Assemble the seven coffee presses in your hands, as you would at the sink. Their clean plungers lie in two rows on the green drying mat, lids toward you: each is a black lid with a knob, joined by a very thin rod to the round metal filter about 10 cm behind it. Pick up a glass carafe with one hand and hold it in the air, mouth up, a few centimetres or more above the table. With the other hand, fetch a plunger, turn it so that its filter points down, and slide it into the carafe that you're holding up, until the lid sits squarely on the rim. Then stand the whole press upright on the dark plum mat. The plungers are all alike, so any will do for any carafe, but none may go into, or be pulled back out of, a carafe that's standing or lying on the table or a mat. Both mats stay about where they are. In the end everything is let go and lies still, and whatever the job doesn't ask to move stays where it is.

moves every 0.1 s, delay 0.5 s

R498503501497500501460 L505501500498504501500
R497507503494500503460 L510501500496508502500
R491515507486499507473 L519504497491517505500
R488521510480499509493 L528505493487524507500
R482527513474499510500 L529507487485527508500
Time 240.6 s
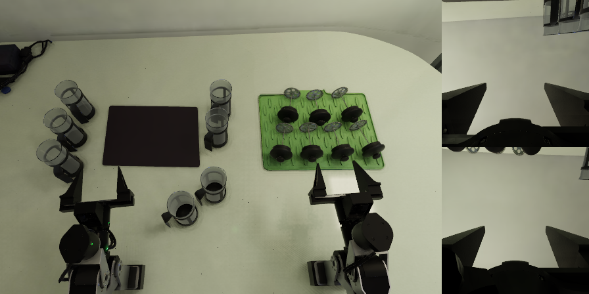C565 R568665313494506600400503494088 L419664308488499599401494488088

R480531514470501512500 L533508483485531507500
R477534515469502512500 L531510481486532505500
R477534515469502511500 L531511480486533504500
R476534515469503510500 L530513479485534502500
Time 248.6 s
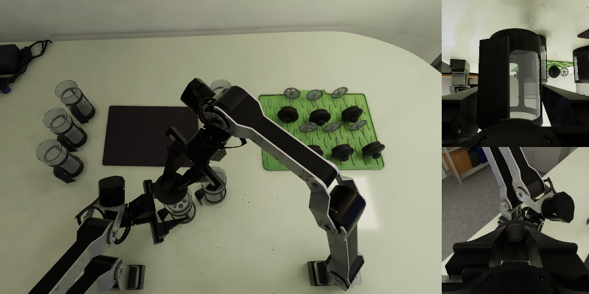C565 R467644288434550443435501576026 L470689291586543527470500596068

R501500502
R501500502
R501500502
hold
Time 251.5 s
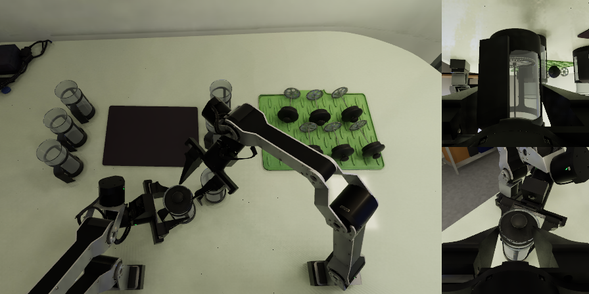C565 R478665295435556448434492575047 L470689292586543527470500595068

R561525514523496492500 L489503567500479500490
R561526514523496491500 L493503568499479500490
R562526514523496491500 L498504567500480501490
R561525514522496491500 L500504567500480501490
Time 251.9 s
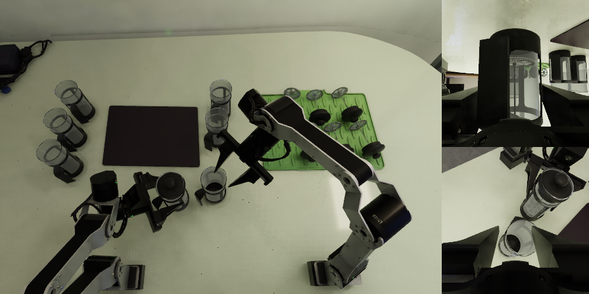C565 R499671303441573465429474565047 L464689304580543543453500588068

R561525514522496490500 L501504567501480501490
R561525514522496490500 L501504568501480500490
R561525513522496490500 L501505568501480500490
R561526513522497490500 L501507569501479501490
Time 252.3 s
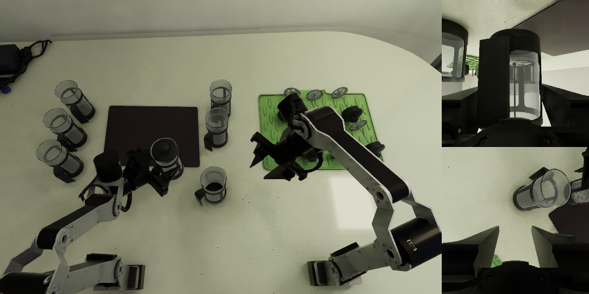C565 R526681313452587493420460545047 L457690332560543567425501566068

R557524511520497490500 L502509564501481501490
R553523510518497490500 L503511559501483500490
R537517506513499493500 L502516540501488500490
R523513502507500496500 L502519523501493501490
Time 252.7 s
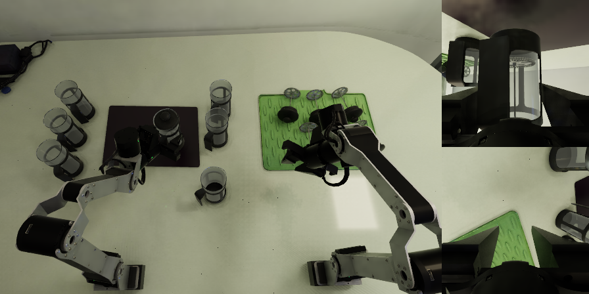C565 R546688320461591517413458527047 L456692354540544580410501544068

R509508500503499499500 L501517509
R503504499 L501512504
R500503498 L500506502
R500503499 L500504501
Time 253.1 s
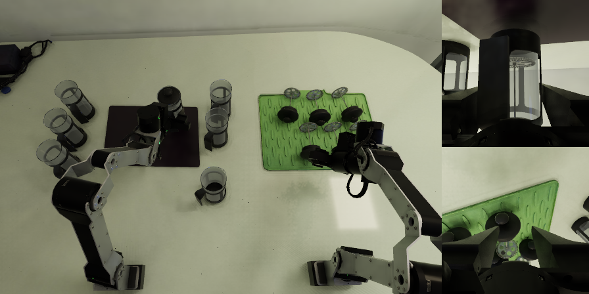C565 R570696327472586543407465509047 L455697378517544588402500518068

R500503499 L499504499500500500515
R500502499 L499504499499500500515
R500502499 L498504499499499501513
L498504499
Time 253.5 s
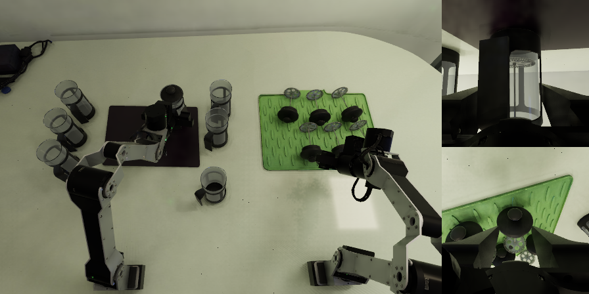C565 R572697327472584546406465507047 L455701380515543589401500517068

L499504499
L499504498
L499503499
L499503499
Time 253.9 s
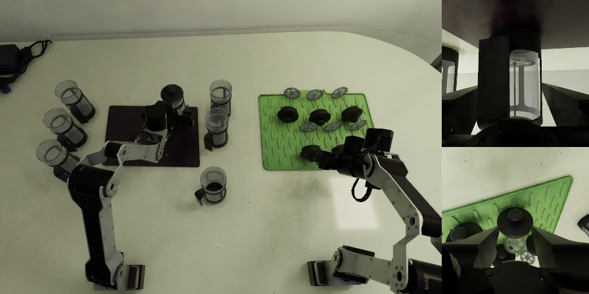C565 R572698327472584546406465507047 L455701381515542590401500517081

L499503499
L499503499
L499503499
L500502499
hold
L499497494
L498492488
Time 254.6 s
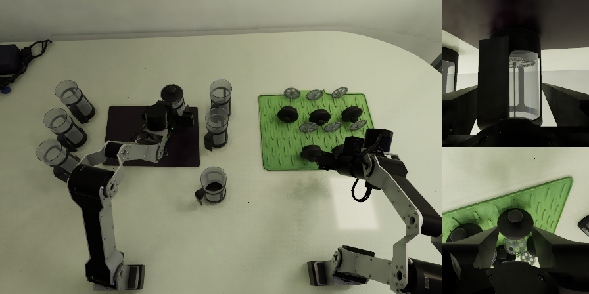C565 R572698327472585545407465507047 L455701381514542590401499516081

L498479473500501499500
L500464463502503499500
L511457448503509498500
L520458438502515498500
L525462431501519498500
L525463430502520497500
L526464430503520497507
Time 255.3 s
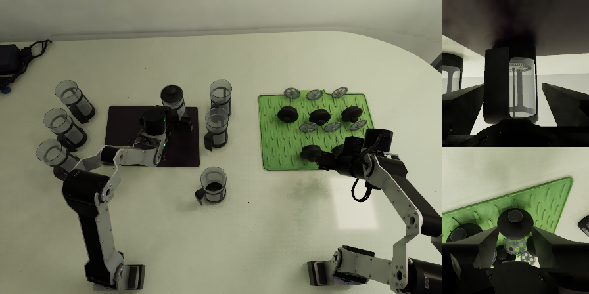C565 R572698327472585545407465507047 L454700374514546588401499516081

L526466429503520497507
L527470429504521497500
L527473428505522497500
L526482432505522498500
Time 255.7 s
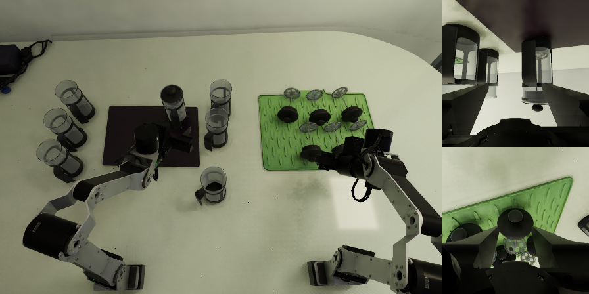C565 R572698327472585545407465507047 L463688348534547581407502538081

L524489435505521498500
L518495452504515499500
L512497467504511499500
L506496485503506499500
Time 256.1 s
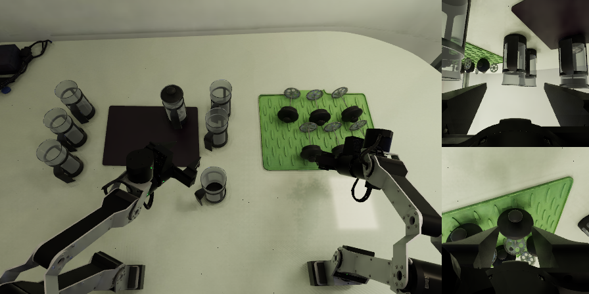C565 R572698327472585545407465507047 L473680322555546569421503561087

L502496494502502498500
L501495499
L502495499
L502494499
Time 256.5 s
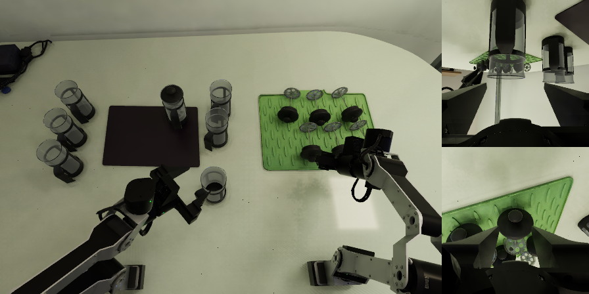C565 R572698327472585545407465507047 L480679304568545558435501576087

L502495499
L501496500
L500498500
hold
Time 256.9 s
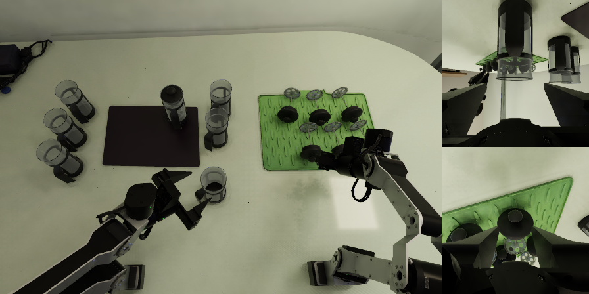C565 R572698327472585545407465507047 L481679302570545556437501578087

hold
hold
hold
R499503502 L502506502
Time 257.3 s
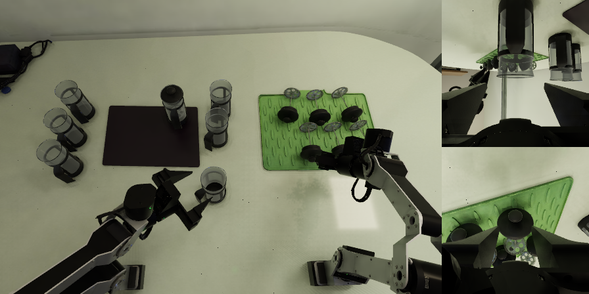C565 R572698327472585545407465507047 L482678302570543557437500578087

R498506503 L505512504
R495513506 L510528506
R493519509 L513540508
R492523509 L514550509497501503500
R492523509 L514554509496501504500
R493519507 L512549507496500504500
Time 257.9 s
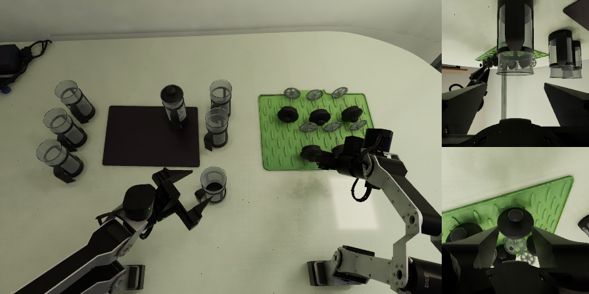C565 R572699328472584546406465507047 L483678303571540558437500578087

R494514505 L509543505496500504500
R496509503 L507531503497500503500
R496507503 L505522502498500503500
R497505502 L504512502
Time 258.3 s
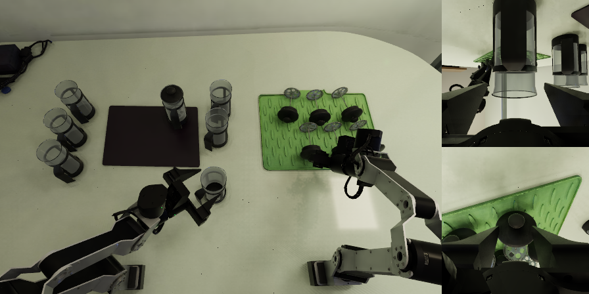C565 R570706332472584546406465507047 L488690308572538558438500578087

R498503501 L503506501
R499501500499501500460 L502503501500500500460
R499500500499501500460 L501501501500501500460
R498500500499500500466 L501501501500500500460
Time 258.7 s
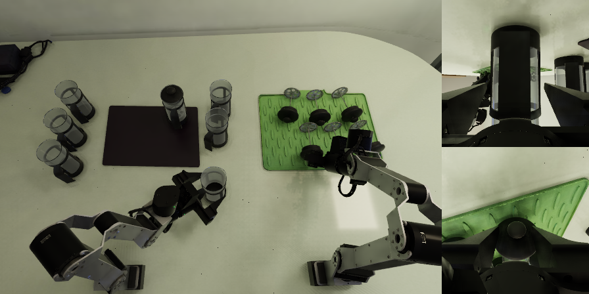C565 R568710333472584546406465507047 L490701309571542557437500578087

R498499500500500500474 L501500501500500501460
R498491500500500500474 L501500500500500501460
R499483500500500500474 L500499500500500500460
R489467500496503504490 L500497500
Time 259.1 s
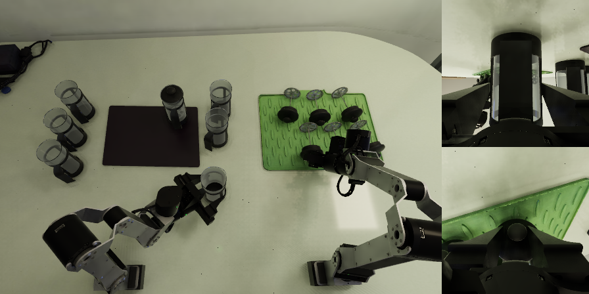C565 R568711334472585546406465507030 L491703309571542557437500578072

R480452502493506507490 L500495500
R467443503490507509490 L500491500
R461441502487509511490 L501488501
R456442501485510512490 L501485504501499499490
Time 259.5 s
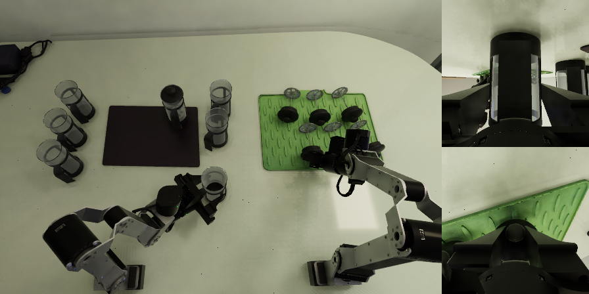C565 R567710332472586543407465508026 L491703309571542557437500578069

R456442501485511513490 L501483507
R455443501484510513490 L499481510502496498490
R455446499483510513490 L498482512502495498490
R454447499482511512490 L497482514503494498490
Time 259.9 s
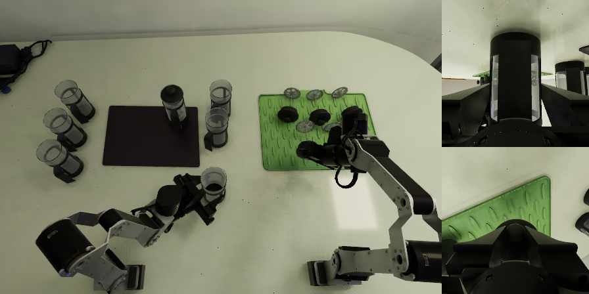C565 R558695330467589532412459525026 L491702309570545556437501578069

R453447498482511512490 L496481516503493498490
R452448498483510512490 L496482516502493498490
R452449498482510512490 L496482516502493498490
R451451497481510513490 L497483514502494498490
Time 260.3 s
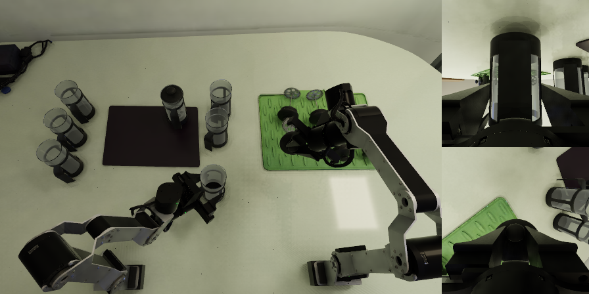C565 R539673327454588512429455554026 L490699310568546557435501576069

R450453496481509513490 L497484513502494498490
R446462494480507513490 L498486511502495499490
R443469492479505514490 L498487510503496499490
R444482492479502513490 L499488508503497498490
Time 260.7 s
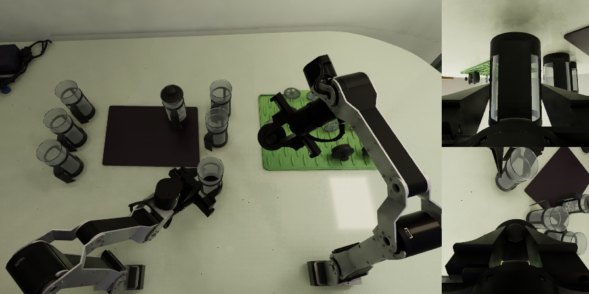C565 R523657324443582498444463574026 L488696314563546563430500571069

R447491493480500512490 L499490507502497498490
R462498496486499509490 L499491506502498498490
R475501497492498506490 L500491506502499498490
R489499499497499503490 L500492505
